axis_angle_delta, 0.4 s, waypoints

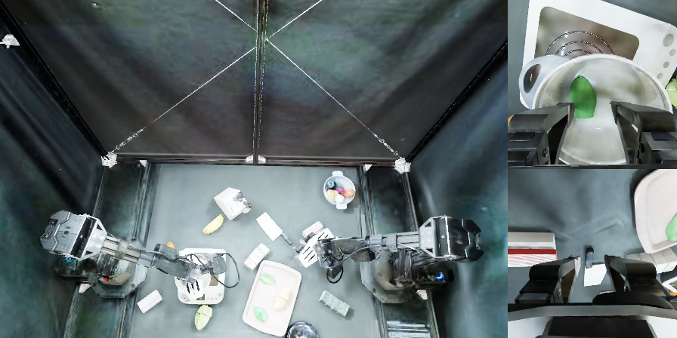R 79 -156 56, 21 39 -89, -69 71 15, 30. L -33 206 55, 9 3 -100, -95 -30 -9, 42. Camera -228 13 1254, 45 -1 -89, 2 -100 1

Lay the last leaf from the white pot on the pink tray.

right position: 0.0 0.0 0.0; rotation: -0.76 0.07 0.65 0.1; gripper: 3.0
left position: -1.0 -0.3 0.0; rotation: -0.33 0.94 0.05 12.2; gripper: 4.2
